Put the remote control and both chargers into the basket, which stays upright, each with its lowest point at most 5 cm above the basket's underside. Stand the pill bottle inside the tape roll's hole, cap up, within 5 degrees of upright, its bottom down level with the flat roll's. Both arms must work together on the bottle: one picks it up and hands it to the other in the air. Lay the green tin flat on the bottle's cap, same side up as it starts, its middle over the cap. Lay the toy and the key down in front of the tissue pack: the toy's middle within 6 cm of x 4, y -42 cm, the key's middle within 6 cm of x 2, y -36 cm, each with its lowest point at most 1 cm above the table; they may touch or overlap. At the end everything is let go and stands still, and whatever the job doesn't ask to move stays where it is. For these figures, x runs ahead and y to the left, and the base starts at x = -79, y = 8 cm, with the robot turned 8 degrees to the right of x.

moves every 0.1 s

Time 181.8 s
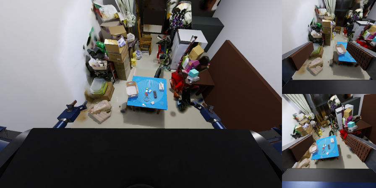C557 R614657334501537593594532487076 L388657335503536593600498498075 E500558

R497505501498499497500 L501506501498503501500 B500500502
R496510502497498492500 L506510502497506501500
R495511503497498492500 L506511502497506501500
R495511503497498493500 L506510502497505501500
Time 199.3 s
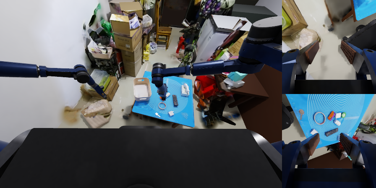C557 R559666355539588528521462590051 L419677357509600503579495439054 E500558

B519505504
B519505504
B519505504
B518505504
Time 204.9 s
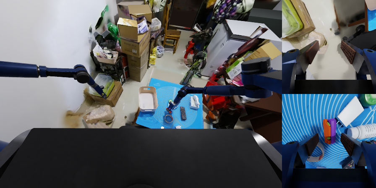C557 R583728349500600500586500551054 L419677359509600503579495439054 E500558

R499514499
R500514499
R500513498
R499507499500500500460
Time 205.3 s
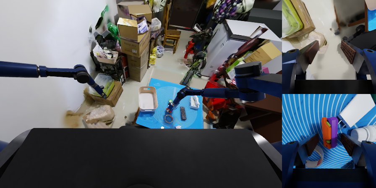C557 R583733348500600500586500551049 L419677359509600503579495439054 E500558

R500502499500500500460
R500500499500500500460
R500500500500500500469
R500501500500500500469
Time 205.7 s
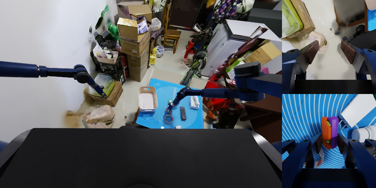C557 R583733348500600500586500551032 L419677359509600503579495439054 E500558

R500500500500500500469
R500479500
R500459500
R515452501500507501490
R528452498499514501490
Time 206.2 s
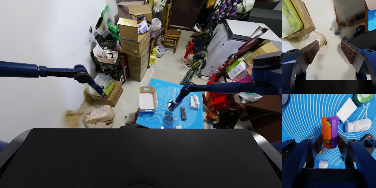C557 R586717346499600499590502544032 L419677359509600503579495439054 E500558

R540460496499516500490
R547468495499516501490
R530484497499509500490
R510496500
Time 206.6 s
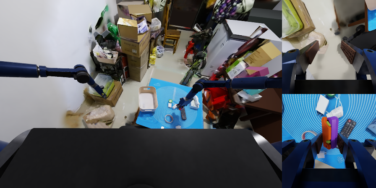C557 R600706345498600498596502528032 L419677359509600503579495439054 E500558

hold
hold
hold
R508507498499504501490
R529522492498514502490
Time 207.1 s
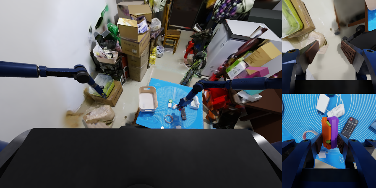C557 R602709344496600497597505522032 L419677359509600503579495439054 E500558

R557537486497524502490
R584543483498531500490
R600540482501532496490
R597530482502526494490
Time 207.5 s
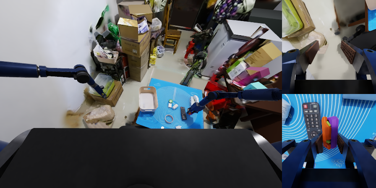C557 R637725339496600499598503478032 L419677359509600503579495439054 E500558

R566517487502516495490
R527506493501506498490
R504501498
hold
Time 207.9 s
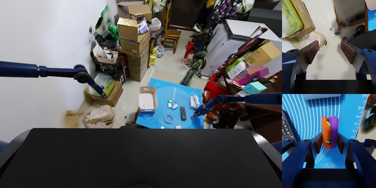C557 R650728336500600501595501469032 L419677359509600503579495439054 E500558

hold
hold
R500506500
R500512500
R500515498
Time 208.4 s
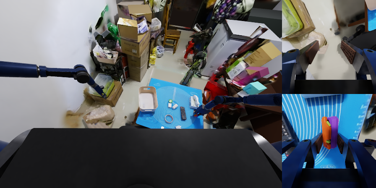C557 R650731337499600501595501469032 L419677359509600503579495439054 E500558

R500511499
R499505499500500500516
R499501500500500500516
R500500500500500500514
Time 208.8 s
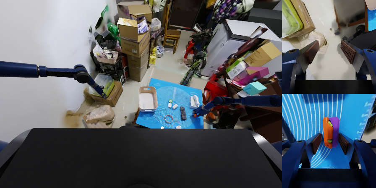C557 R650733336499600501595501469044 L419677359509600503579495439054 E500558

hold
hold
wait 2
R500487500
R500473500
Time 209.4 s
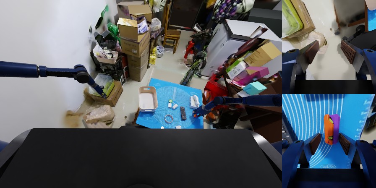C557 R649729335499600500595501469046 L419677359509600503579495439054 E500558

R501462501
R502456501
R503474503
R503493503
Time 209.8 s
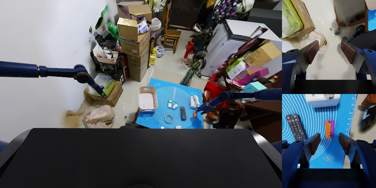C557 R650716337500600501595501469046 L419677359509600503579495439054 E500558

hold
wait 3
R494502497499499500500
R477507489497494501500
R455513479495488502500
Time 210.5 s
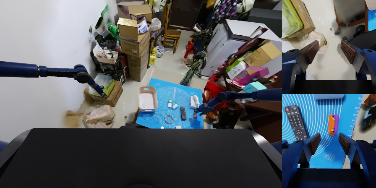C557 R644718332499600497597500475046 L419677359509600503579495439054 E500558

R438516471493483503500
R426515466493478503500
R420512464494475503500
R416509464496473503500
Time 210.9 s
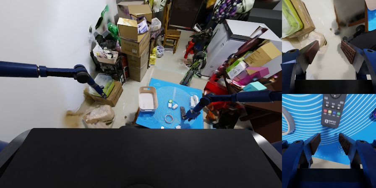C557 R613724317499599487600503509046 L419677359509600503579495439054 E500558

R418505467498472502500
R421500473501472502500
R424496479504473502500
R431493485506475502500
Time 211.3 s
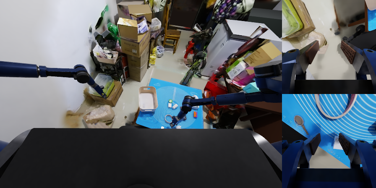C557 R581723307502599490587503549046 L419677359509600503579495439054 E500558

R437491490507479503500
R447491494506483503500
R460492497505488502500
R476494498504493502500
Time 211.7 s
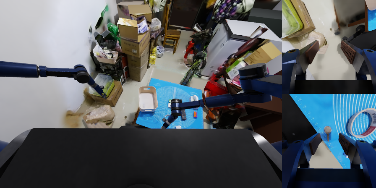C557 R560720304500600499574501568046 L419677359509600503579495439054 E500558

R490498498501497501500
hold
hold
hold
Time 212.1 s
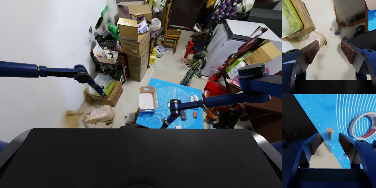C557 R559719304500600500573501569046 L419677359509600503579495439054 E500558

hold
R500503501
R500505500
R500505500
R500505500
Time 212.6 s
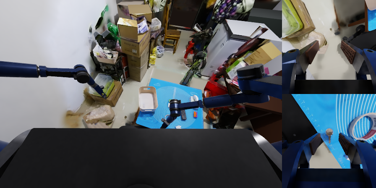C557 R559721304500600500573500569046 L419677359509600503579495439054 E500558

R500505500
R499504499
R500503500
R500503500
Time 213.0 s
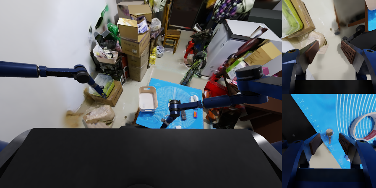C557 R559722304500600500573500569046 L419677359509600503579495439054 E500558

R500503499
R500503500
R500503500
R500503500
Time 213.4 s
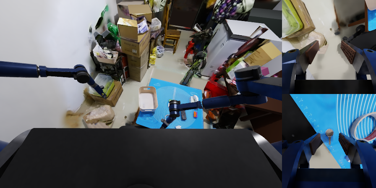C557 R559723304500600500573500569046 L419677359509600503579495439054 E500558

R500503500
R500503500
R500502499
R500502499500499500500
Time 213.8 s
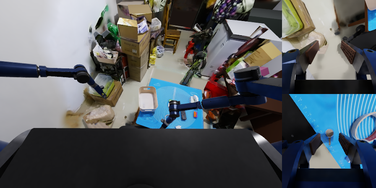C557 R559724304500600500573500569046 L419677359509600503579495439054 E500558

R499503500
R500503500
R500502500
hold
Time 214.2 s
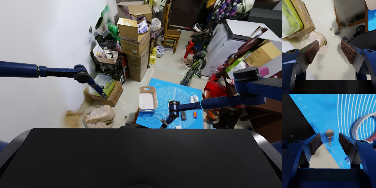C557 R559725304500600500572500569046 L419677359509600503579495439054 E500558

hold
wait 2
R500507500
R500513500
R500514498
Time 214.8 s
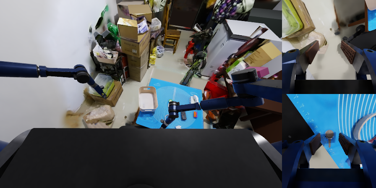C557 R559729304500600500572500569046 L419677359509600503579495439054 E500558

R500514499
R500514499
R500512499
R500506499500500500495
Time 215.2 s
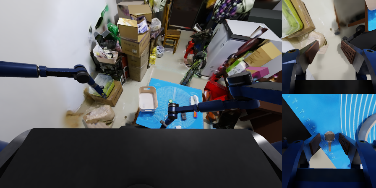C557 R559734304500600500572500569046 L419677359509600503579495439054 E500558

R500501499500500500495
R500500500500500500489
R500500500500500500489
R500500500500500500489
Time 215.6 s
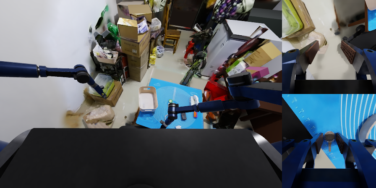C557 R559734304500600500572500569031 L419677359509600503579495439054 E500558

R500501500500500500489
R500501500500500500489
R500500500500500500489
R500500500500500500495
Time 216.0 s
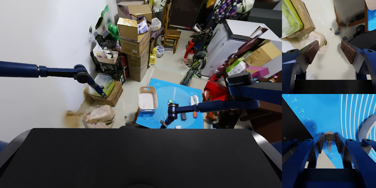C557 R559734304500600500572500569027 L419677359509600503579495439054 E500558

R500500500500500500495
R500479500500500500495
R500458500500500500505
R512453507498507499500
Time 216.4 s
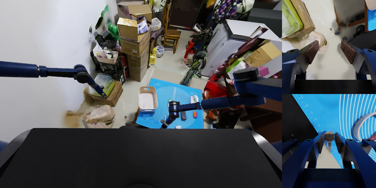C557 R559722303500600498573501568027 L419677359509600503579495439054 E500558

R524453513494515498500
R535461519495517498500
R543468523497518498500
R546471522498518499500
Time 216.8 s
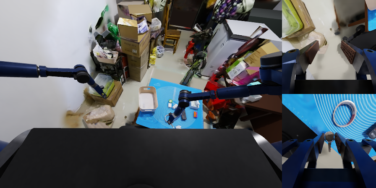C557 R574706310501600491588503546027 L419677359509600503579495439054 E500558

R546471522499519499500
R546470521500518499500
R545470522502517499500
R546471522503517499500
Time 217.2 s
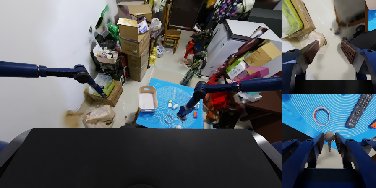C557 R593693319499600491598503521027 L419677359509600503579495439054 E500558

R547471522504517499500
R528483513503510499500
R507496503
hold
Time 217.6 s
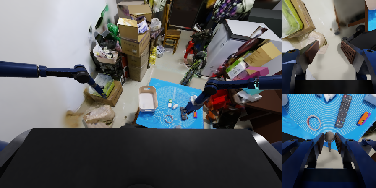C557 R603687324499600495600501509027 L419677359509600503579495439054 E500558

hold
hold
R501503501
R505513505499501501500
R511525510498503502500
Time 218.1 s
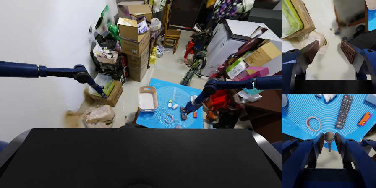C557 R604691326498600494600503508027 L419677359509600503579495439054 E500558

R517535513498504502500
R523542515499505501500
R530546516500505500500
R536548515501505500500
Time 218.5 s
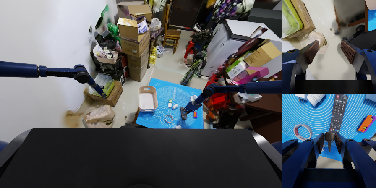C557 R615709334496600494600505501027 L419677359509600503579495439054 E500558

R540546514502506499500
R542542511503505498500
R539535507503503497500
R533526504502503497500
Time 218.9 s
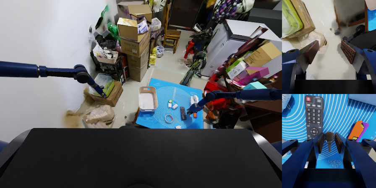C557 R632726339499600499600501495027 L419677359509600503579495439054 E500558

R519515502
R507505500
hold
hold
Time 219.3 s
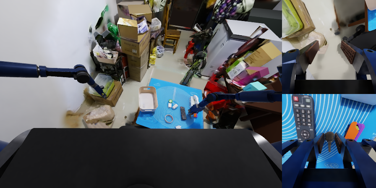C557 R636728339499600500600501494027 L419677359509600503579495439054 E500558

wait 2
R500506499501500499490
R500513499
R499515498
R499511499
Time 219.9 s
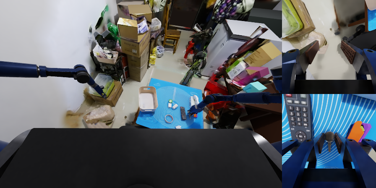C557 R636733339500600501600500494026 L419677359509600503579495439054 E500558

R499505499500500501516
R499501499500500501516
R500500499500500500512
hold
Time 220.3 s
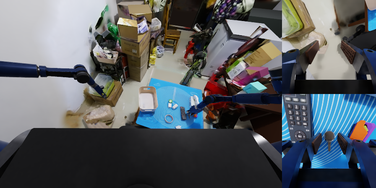C557 R635733339499600501600501495040 L419677359509600503579495439054 E500558

hold
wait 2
R500479500
R500458500
R491451511500507500500
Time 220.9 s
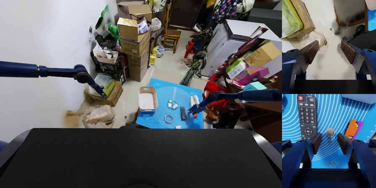C557 R634722339499600500600501491040 L419677359509600503579495439054 E500558

R482452518500515500500
R471460526500516501519
R464467530500515501519
R478483518501508500513
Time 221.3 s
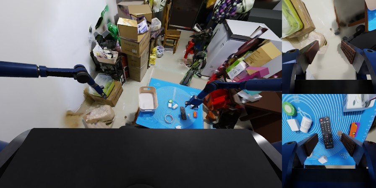C557 R623706348499600500595501469057 L419677359509600503579495439054 E500558

R494496506
hold
hold
hold
R498503502500502500500
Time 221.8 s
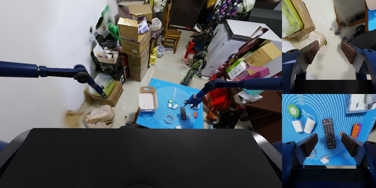C557 R622706349499600500595501468058 L419677359509600503579495439054 E500558

R492508508500508500500
R484513515500516500500
R477517521500521500500
R472519522500523500500
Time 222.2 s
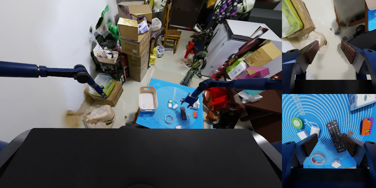C557 R615712356499600500583501444058 L419677359509600503579495439054 E500558

R469519520500524500500
R469516517500522500500
R474512513500517500500
R483507508500509500500
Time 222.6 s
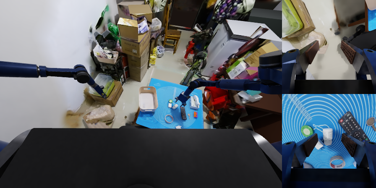C557 R604718363500600500562500422058 L419677359509600503579495439054 E500558

R492503502
hold
hold
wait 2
R500506500
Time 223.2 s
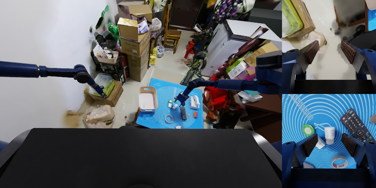C557 R603719363500600500561501421058 L419677359509600503579495439054 E500558

R499512500
R498514498500499500500
R499514498500498500500
R499509499
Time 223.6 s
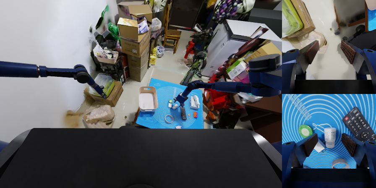C557 R603724363500600501562501422058 L419677359509600503579495439054 E500558

R499509499
R500513500
R499515499
R499514499
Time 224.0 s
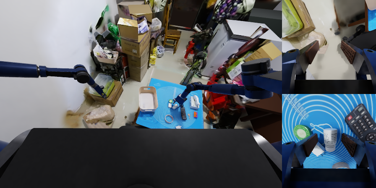C557 R603729363500600501562501422058 L419677359509600503579495439054 E500558

R499513499
R499512499
R499507499
R499502499500500500495
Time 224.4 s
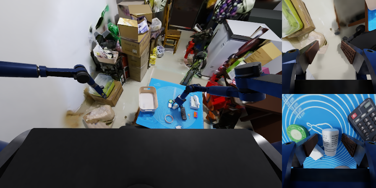C557 R602733363500600501562501422058 L419677359509600503579495439054 E500558

R500500500500500500495
R500500500500500500489
R500500500500500500489
R500500500500500500489
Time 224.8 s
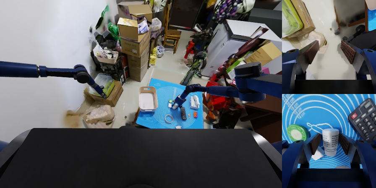C557 R602733363500600501562501422044 L419677359509600503579495439054 E500558

R500501500500500500489
R500501500500500500489
R500500500500500500489
R500500500500500500489
